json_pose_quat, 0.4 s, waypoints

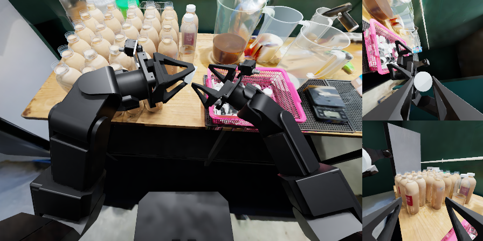R 537 -45 211, 58 81 12, 81 -58 -1, 90. L 457 10 292, 38 -92 -7, -19 -15 97, 38. Base. Camera 218 23 508, 50 -1 -86, 0 -100 1
{"right": {"position": [0.537, -0.045, 0.211], "rotation": [0.345, -0.592, -0.301, -0.664], "gripper": 0.090}, "left": {"position": [0.457, 0.010, 0.292], "rotation": [0.649, 0.729, 0.058, 0.211], "gripper": 0.038}, "base": [0.000, 0.000, 0.000]}

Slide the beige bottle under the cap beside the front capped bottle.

{"right": {"position": [0.603, -0.032, 0.189], "rotation": [0.302, -0.631, -0.285, -0.655], "gripper": 0.092}, "left": {"position": [0.483, 0.023, 0.309], "rotation": [0.491, 0.804, -0.030, 0.335], "gripper": 0.026}}
